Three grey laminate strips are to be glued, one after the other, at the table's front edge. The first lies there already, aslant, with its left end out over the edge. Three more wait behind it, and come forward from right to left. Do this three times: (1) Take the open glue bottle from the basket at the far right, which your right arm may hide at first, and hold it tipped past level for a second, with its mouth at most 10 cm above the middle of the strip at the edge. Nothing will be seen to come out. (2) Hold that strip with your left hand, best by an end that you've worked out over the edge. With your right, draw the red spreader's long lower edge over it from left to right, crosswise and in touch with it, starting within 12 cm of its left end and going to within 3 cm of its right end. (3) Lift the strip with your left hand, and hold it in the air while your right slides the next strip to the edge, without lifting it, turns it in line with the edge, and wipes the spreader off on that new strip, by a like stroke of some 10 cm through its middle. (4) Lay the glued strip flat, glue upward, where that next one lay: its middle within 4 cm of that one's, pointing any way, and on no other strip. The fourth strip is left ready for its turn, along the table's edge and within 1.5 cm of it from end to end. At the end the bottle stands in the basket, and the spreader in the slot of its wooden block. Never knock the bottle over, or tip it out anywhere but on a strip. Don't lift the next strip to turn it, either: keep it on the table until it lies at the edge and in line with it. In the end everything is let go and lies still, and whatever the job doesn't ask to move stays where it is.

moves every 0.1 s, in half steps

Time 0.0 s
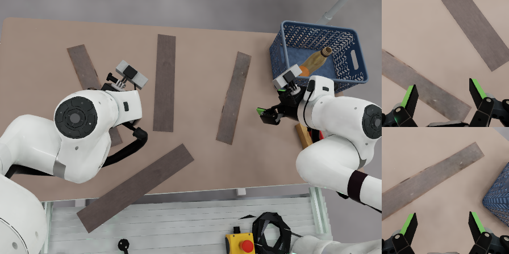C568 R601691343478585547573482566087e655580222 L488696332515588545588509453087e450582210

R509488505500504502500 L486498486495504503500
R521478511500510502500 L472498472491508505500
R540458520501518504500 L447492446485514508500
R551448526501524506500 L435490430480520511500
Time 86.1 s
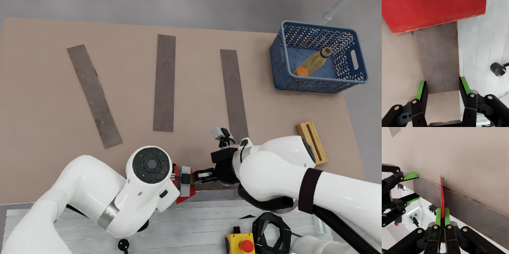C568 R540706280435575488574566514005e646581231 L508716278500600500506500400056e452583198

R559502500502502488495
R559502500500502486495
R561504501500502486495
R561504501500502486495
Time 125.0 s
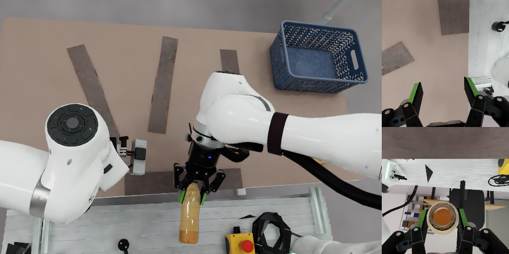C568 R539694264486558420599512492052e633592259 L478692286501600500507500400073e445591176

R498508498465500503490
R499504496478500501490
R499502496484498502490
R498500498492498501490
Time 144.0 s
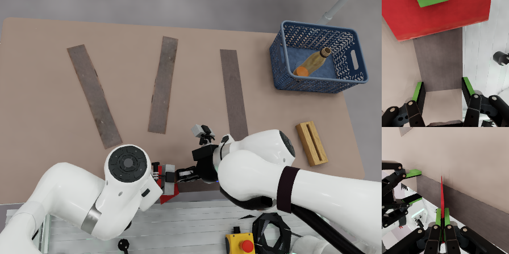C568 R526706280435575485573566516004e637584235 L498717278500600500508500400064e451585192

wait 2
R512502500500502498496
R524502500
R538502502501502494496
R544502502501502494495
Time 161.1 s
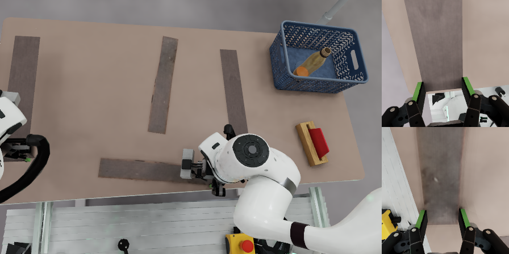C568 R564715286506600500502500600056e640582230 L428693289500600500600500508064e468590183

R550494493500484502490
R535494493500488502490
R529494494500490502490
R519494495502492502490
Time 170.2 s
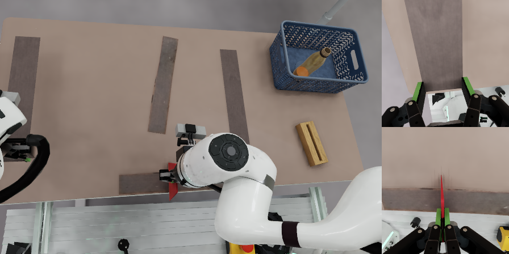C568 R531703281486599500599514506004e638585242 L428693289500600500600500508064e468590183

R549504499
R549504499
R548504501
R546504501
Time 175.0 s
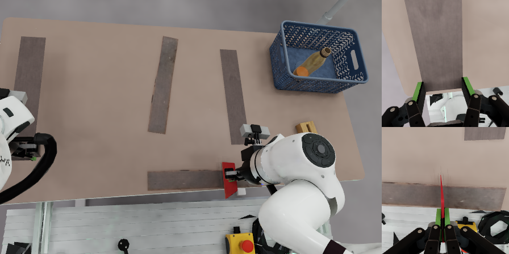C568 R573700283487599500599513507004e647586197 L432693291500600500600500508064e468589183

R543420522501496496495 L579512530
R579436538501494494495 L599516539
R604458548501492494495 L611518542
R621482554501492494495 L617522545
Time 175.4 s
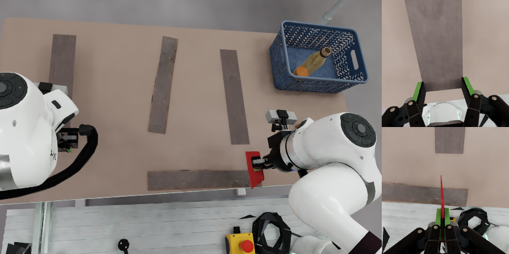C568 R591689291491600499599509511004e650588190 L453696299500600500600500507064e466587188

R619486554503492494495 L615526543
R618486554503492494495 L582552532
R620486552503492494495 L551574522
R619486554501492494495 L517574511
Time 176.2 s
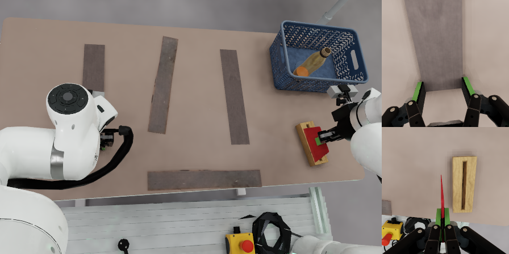C568 R641686312499600500597501523004e650585197 L469715304500600500600500508064e463583207

R589516543501494496495 L498506500500500502517
R548538529 L498502500500500500517
R520550517 L500502500500500500511
R499548506
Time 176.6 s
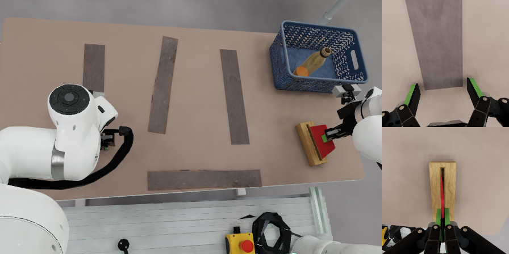C568 R650695316500600499597501525004e650583206 L469716304500600500600500507081e463583208

R499538506
R501526508
R501526508
R501512506504500499526
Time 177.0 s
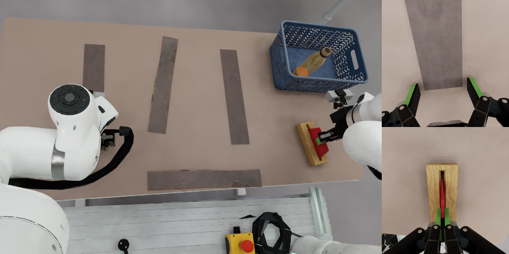C568 R650702316500600499597500525005e651582210 L469716304500600500600500507081e463583208

R499500506504500499526
R499498504502500500524
R501496506502502500514
R501494506502502500505
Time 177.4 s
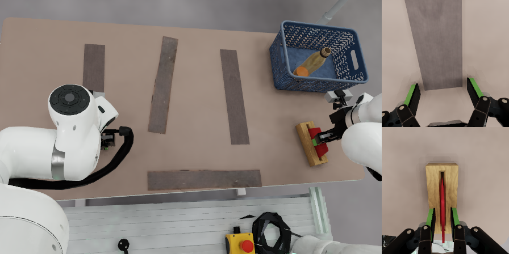C568 R650702316500600500597500525029e651582210 L469716304500600500600500507081e463583208

R499494506
R499496504
hold
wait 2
R500482500 L500482500
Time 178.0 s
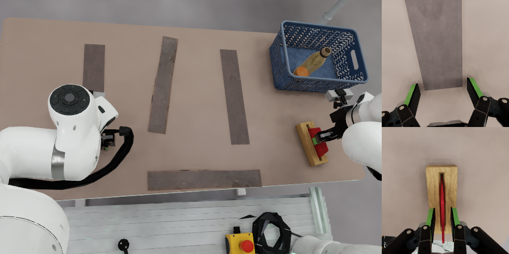C568 R650701317500600501597500525030e650582209 L469716305500600500600500507081e463583207

R500466500 L500466500
R500436498498500500540 L500432498498500500506
R500420498498500500540 L501416496498500498506
R502414498500500500540 L501410496
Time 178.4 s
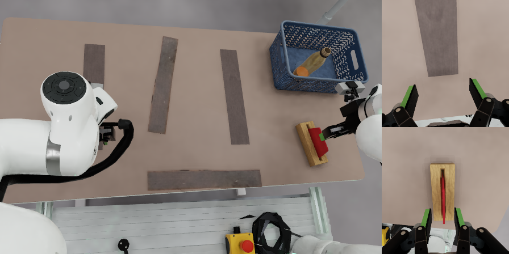C568 R650688317500600501597500525047e650583203 L469702305499600500600500508087e465585198

R504420499500500500540 L501418496
R505444497498500500535 L503442496
R502462498498498500525 L502460498
R502486500498498500515 L501484496
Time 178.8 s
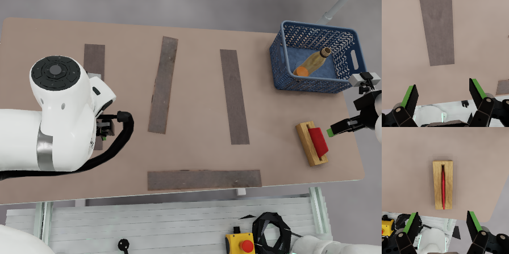C568 R650677317500600500597500525084e650585199 L469691305500600500600500508087e466586192

R504496501500500500506 L500494498
L501498496
hold
hold
hold
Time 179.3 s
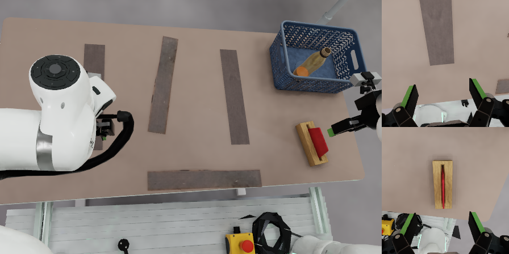C568 R650676317500600500597500525087e650585199 L469691305500600500600500508087e466586192

hold
hold
hold
hold
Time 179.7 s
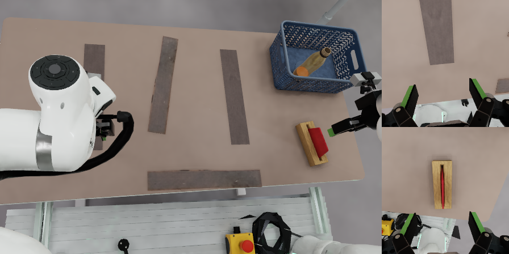C568 R650677317500600500597500525087e650585199 L469691304500600500600500508087e466586191

hold
hold
hold
hold
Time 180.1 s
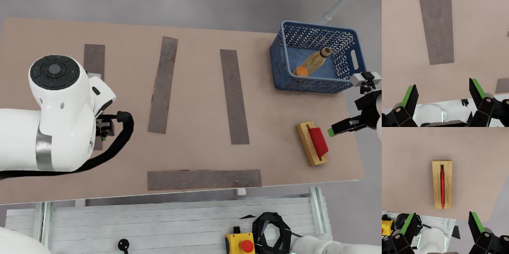C568 R650677317500600500597500525087e650585199 L469691304500600500600500508087e466586191

hold
hold
hold
hold
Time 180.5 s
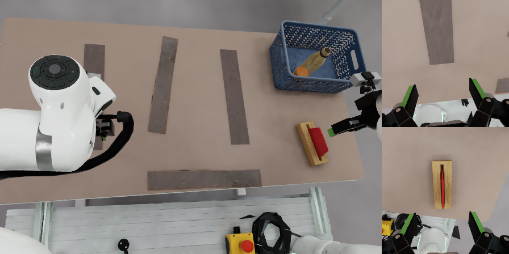C568 R650677317500600500597500525087e650585199 L469691304500600500600500508087e466586191

done
